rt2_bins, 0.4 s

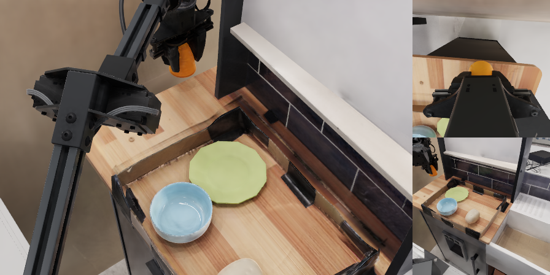R 376 319 54, 0 1 -100, 100 5 0, 29. Camera 48 -179 604, 38 51 -77, 80 -59 0

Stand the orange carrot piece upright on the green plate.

0 125 130 129 128 128 128 170
